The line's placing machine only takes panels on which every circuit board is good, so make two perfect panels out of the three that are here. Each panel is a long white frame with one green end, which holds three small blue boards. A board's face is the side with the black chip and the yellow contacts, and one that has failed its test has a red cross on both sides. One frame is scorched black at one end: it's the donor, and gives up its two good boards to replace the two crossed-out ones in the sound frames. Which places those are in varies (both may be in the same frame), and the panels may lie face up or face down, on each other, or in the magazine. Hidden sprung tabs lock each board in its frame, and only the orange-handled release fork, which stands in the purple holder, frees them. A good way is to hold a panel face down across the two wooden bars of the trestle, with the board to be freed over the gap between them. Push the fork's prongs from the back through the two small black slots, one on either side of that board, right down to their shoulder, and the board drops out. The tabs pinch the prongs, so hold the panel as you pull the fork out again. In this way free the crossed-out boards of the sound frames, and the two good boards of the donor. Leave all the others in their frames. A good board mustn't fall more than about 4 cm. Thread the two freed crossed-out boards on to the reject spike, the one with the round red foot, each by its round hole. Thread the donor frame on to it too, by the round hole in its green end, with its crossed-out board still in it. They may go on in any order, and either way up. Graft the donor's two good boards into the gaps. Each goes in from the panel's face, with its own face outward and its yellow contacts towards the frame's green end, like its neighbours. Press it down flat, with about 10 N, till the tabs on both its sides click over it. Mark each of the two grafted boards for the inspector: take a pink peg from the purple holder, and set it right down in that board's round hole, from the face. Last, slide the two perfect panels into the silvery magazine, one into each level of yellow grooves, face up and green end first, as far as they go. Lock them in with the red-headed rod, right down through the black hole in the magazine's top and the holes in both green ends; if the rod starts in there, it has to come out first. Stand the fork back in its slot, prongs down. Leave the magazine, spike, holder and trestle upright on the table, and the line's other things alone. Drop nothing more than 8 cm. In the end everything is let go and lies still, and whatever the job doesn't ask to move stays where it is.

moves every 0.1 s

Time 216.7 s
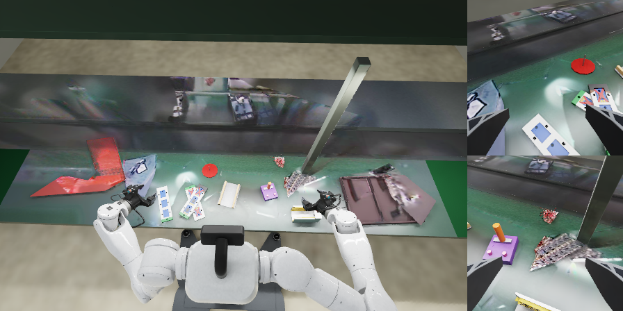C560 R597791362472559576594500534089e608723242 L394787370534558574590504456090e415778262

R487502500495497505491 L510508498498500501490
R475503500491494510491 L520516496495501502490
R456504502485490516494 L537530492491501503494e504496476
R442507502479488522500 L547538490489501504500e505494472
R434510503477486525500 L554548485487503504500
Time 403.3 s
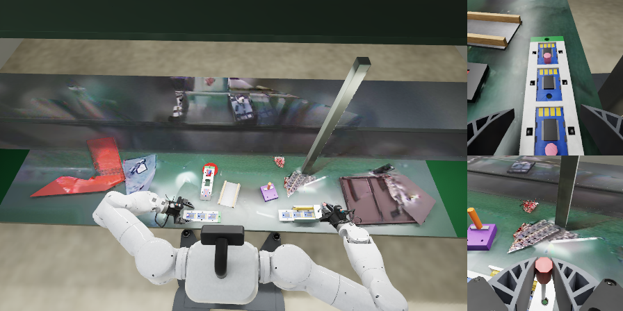C560 R614800353478553582597500526014e610713244 L443838352575566497496500400079e387722322

L505515497
L504512497
L502508499
L501505499
L501502500501500501469
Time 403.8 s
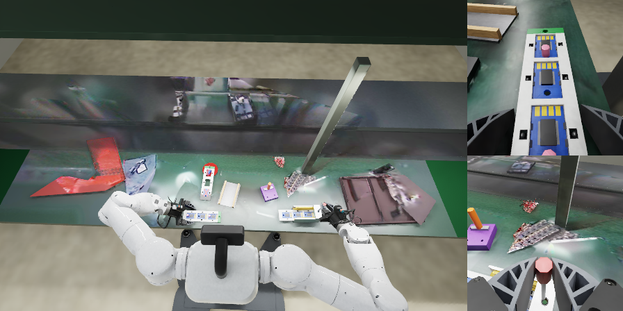C560 R614800353478553582597500526014e610713244 L445844352575567497496500400073e390726324

L500501500501500501469
L500499499500501500481
L499499500500500500487
L499499500500500500487
L499499500500500500487
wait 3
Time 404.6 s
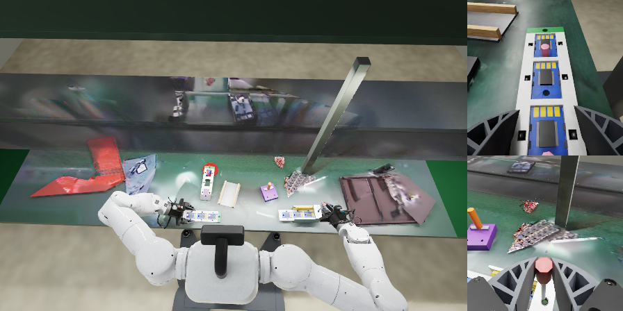C560 R614800353478553582597500526014e610713244 L445844352574567497496500400062e390725324

hold
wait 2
L503488500
L504475500
L521474503
L538479504
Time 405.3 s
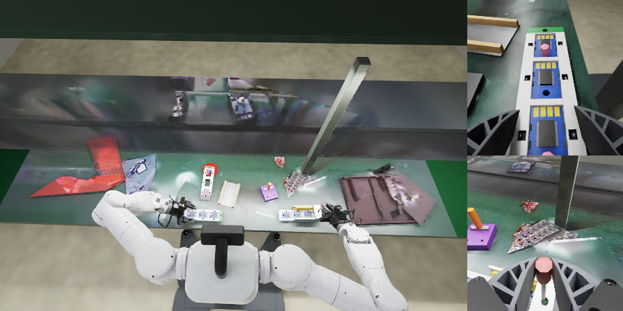C560 R614800353478553582597500526014e610713244 L450837351574568497497499400062e388720323

L558483502501499499490
L569486502
L575488500
L575490500500500499490
L576493498
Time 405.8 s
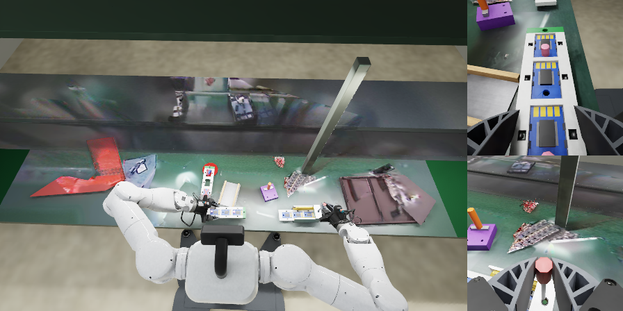C560 R614800353478553582597500526014e610713244 L483831353574568500500500400062e398719332

L576496495
L577499495499500499490
L576500496
L575502496
L575503497500500499490
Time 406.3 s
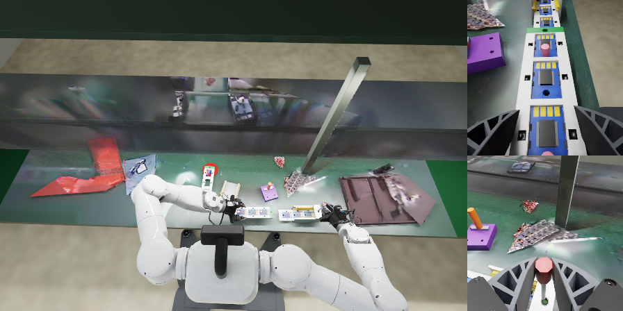C560 R614800353478553582597500526014e610713244 L520831352574567500501500400062e418726341

L567504496
L559503496
L542502498
L530500498
L514501499
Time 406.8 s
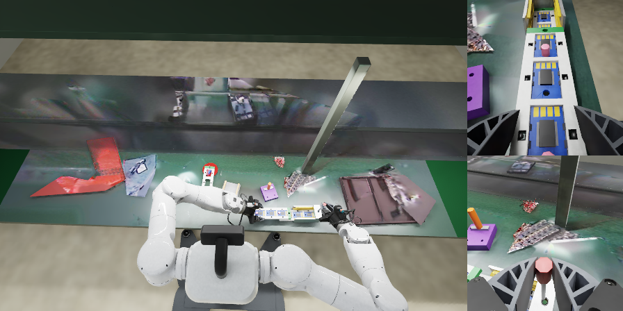C560 R614800353478553582597500526014e610713244 L542832351574567500500499400062e435733344

L506500499
hold
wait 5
L503501501500499500490
L506501501
L507500499
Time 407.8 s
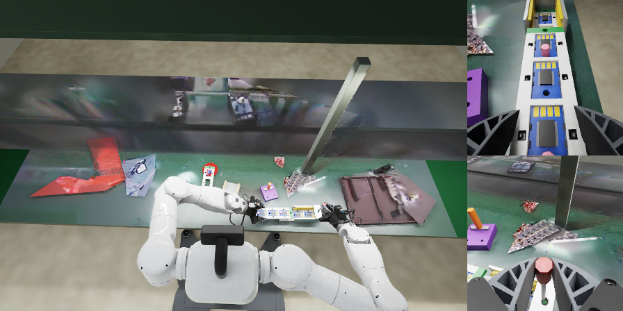C560 R614800353478553582597500526014e610713244 L544832351574567501501499400062e437734343

L506500499
L505500500
L506500500
L509500500
L511500500
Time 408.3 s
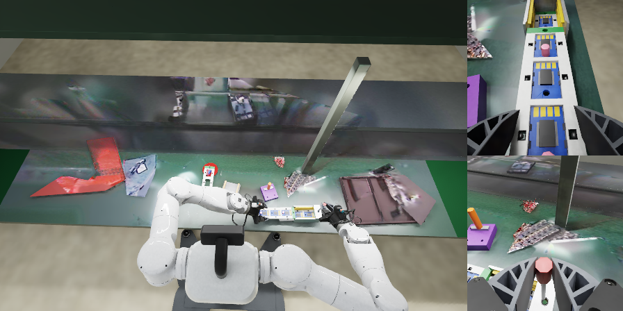C560 R614800353478553582597500526014e610713244 L548832351574567501502500400062e440735343

L516500499
L521500499
L526499499
L528499499
L522499499
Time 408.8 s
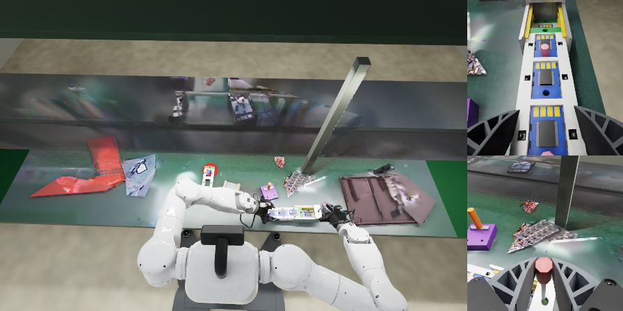C560 R614800353478553582597500526014e610713244 L559832352574567501502500400062e448737342

L516499499
L512500499
L512500499
L507500499
L502500499
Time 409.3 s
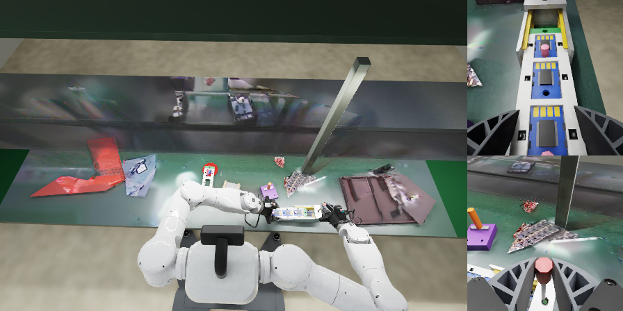C560 R614800353478553582597500526014e610713244 L564832352574567501502500400062e453738341

hold
hold
L500500499500500500514
L500500499500500500507
hold
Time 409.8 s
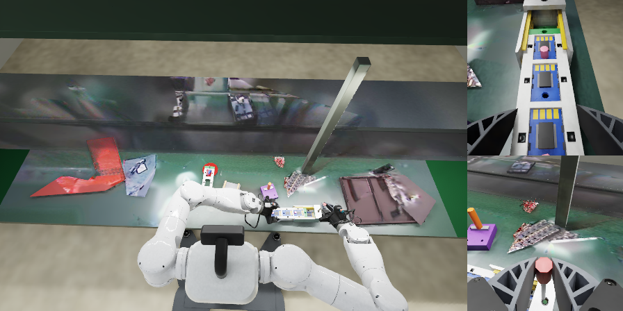C560 R614800353478553582597500526014e610713244 L564832351574567501502500400070e452738341

hold
hold
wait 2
L488502501
L476503501
L462505504501501501500
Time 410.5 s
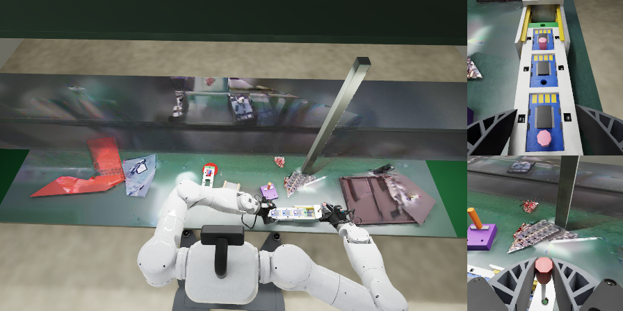C560 R614800353478553582597500526014e610713244 L558833351575567500501499400069e448738342

L456504504
L463504504
L474503503500501500500
L488501502500501500477
L495500502500500500477
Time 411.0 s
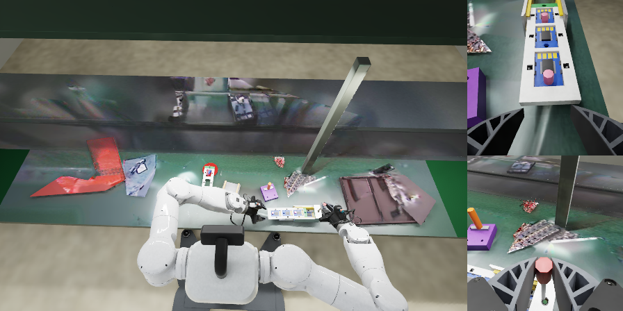C560 R614800353478553582597500526014e610713244 L545834352574567500500499400059e438735343

L500499501500500500487
hold
hold
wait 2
L506499501
L512498500
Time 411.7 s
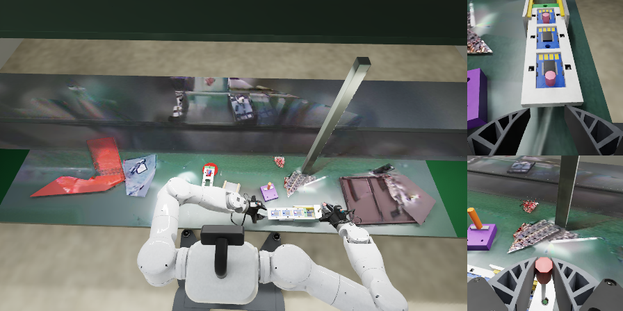C560 R614800353478553582597500526015e610713244 L546834353574567500500500400046e440735343

L524497499
L532496497
L536495496
L534496497
L525498498
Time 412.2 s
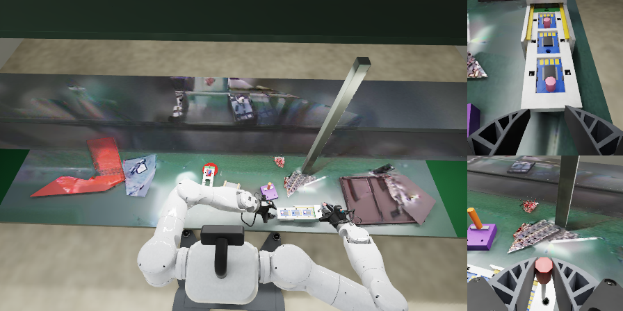C560 R614800353478553582597500526015e610713244 L560832353574567500500500400046e450737342

L517499497
L507501498
L503500498
L501500498
L501500498
L501500498
L501500498
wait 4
R502501500 L492495500
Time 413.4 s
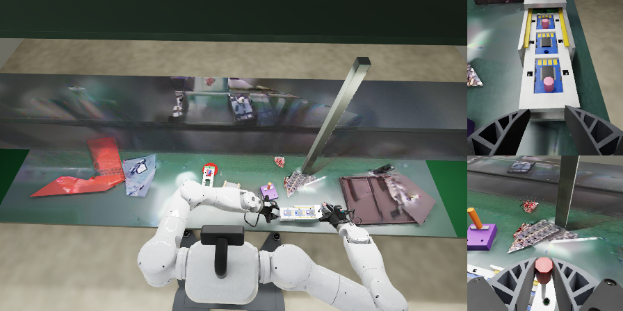C560 R614800353478553582597500526015e610713244 L563832351575567499500499400046e451737341

R505502500 L484491500
R504504500 L473474500501500500515
R502504500 L468459497501499501515
R500505500 L467457493501499501509
R500505501 L468461490
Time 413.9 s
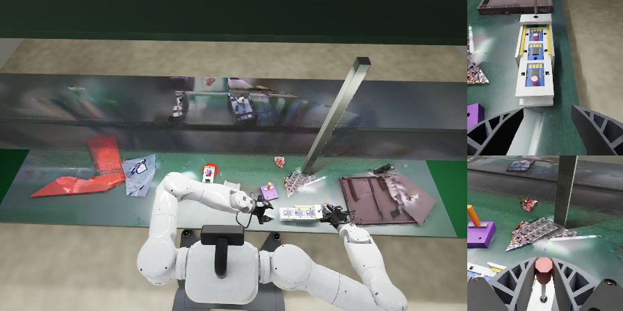C560 R615802352478554581596500526015e610713245 L552819347575567499500499400060e439727345

R500506501 L474474491
R501506500 L482482496
R501508500 L490493501
R501510500 L495498504
R500516500 L497501504
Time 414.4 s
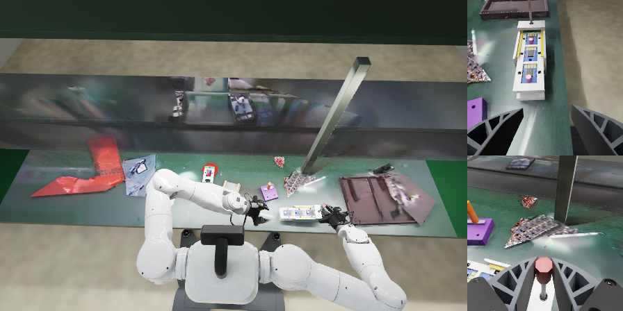C560 R616807353478553582597500526015e612714249 L545811343575567499500499400060e430721346

R500521500 L497501504
R500524499 L497501504
R500525499 L497501504
R500523499 L497501504
R500520499 L498501503
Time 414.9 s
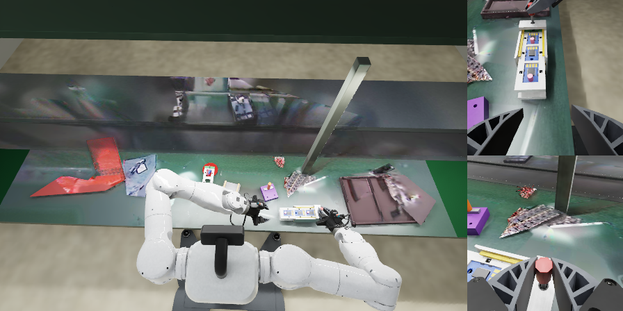C560 R616817353478553582597500526015e614716258 L545811344574567499500499400060e430721345

R500516500 L499501502
R500513499
R500509499
R500506499
R500503499
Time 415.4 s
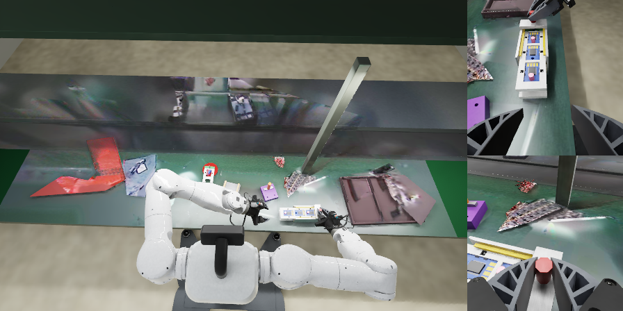C560 R615822353478553582597500526015e615717265 L545811344574567500500499400060e430721346

R500502499
hold
hold
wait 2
R500500499499501499514
R500500499499501499510
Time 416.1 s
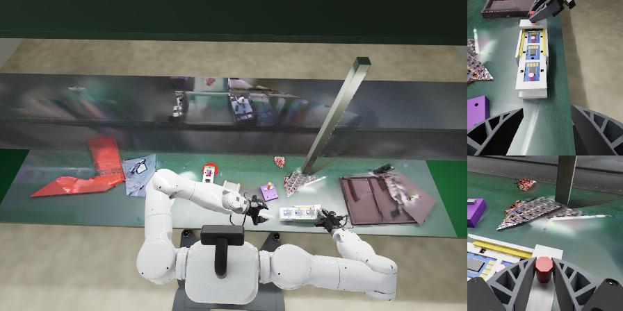C560 R616823352479554581597499526020e615717264 L545811344574567500500499400060e430721346

R500499500500500500506
hold
hold
hold
R502489494
R504479487501500501500
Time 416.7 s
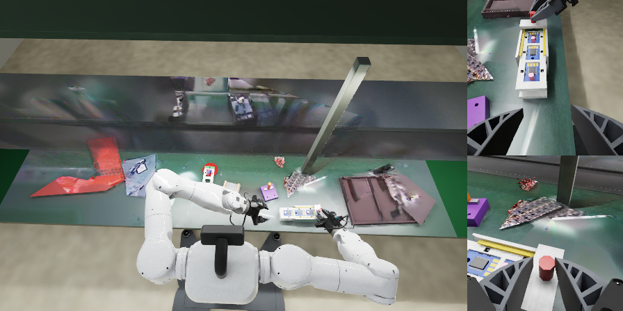C560 R615821351478555581596499527024e615717262 L545811344574567500500499400060e430721346

R502466479501501501537
R496458474501501500537
R487454472502501500523
R479457471501501500505
R481469478
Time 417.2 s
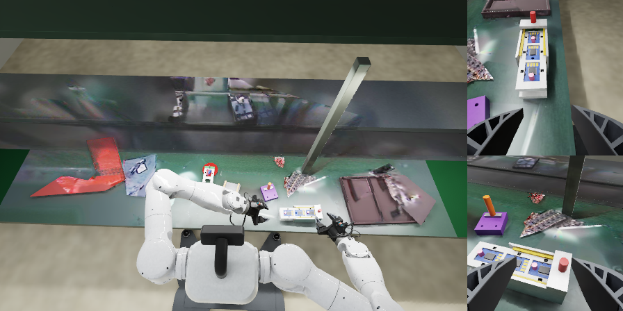C560 R610801337478554582597500526059e605709235 L545811344574567500500499400060e430721346

R487480485
R493491492
R498497497
hold
hold
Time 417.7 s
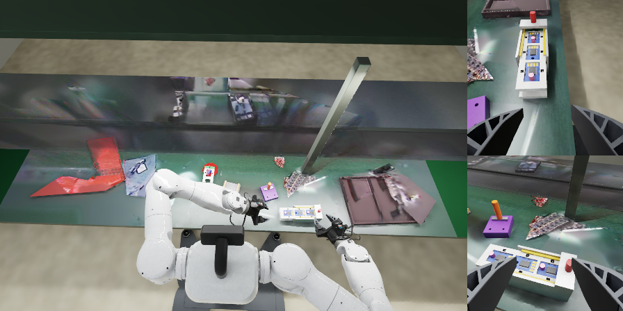C560 R607797335478553582597500526059e602706230 L545811344574567500500499400060e430721346

hold
hold
hold
hold
hold
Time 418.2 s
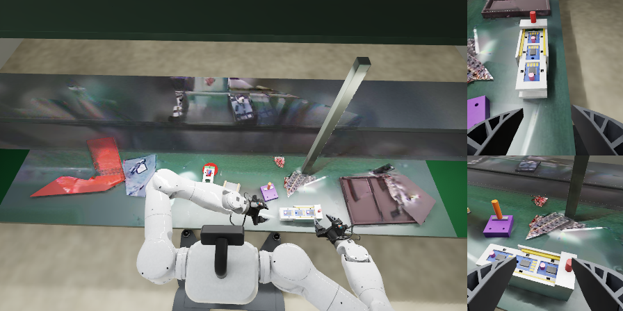C560 R607797335478553582597500526059e602706230 L545811344574567500500499400060e430721346

hold
hold
hold
hold
hold
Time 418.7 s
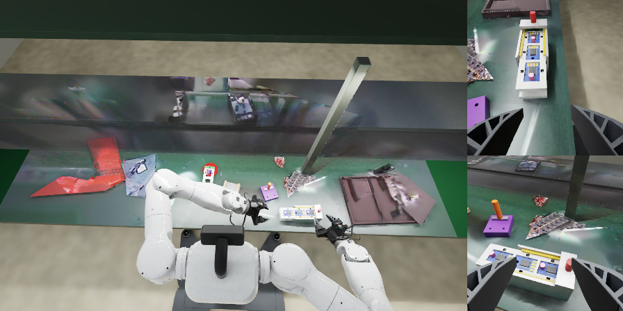C560 R607797335478553582597500526059e602706230 L545811344574567500500499400060e430721346

done
